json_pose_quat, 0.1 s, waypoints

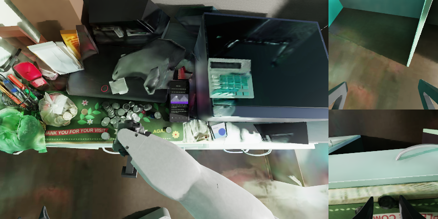R 701 -228 16, -1 0 -100, 45 89 0, 32. L 594 299 -233, 78 8 -62, -1 -99 -14, 89. Base. Camera 656 -258 590, 21 -19 -96, -37 -93 10
{"right": {"position": [0.701, -0.228, 0.016], "rotation": [0.003, -0.229, -0.973, 0.000], "gripper": 0.032}, "left": {"position": [0.594, 0.299, -0.233], "rotation": [0.063, -0.900, 0.034, -0.430], "gripper": 0.089}, "base": [0.000, 0.000, 0.000]}

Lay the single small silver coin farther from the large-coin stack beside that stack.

{"right": {"position": [0.706, -0.233, 0.016], "rotation": [0.004, -0.234, -0.972, -0.001], "gripper": 0.031}, "left": {"position": [0.594, 0.300, -0.233], "rotation": [0.063, -0.900, 0.033, -0.430]}, "base": [0.000, 0.000, -0.001]}
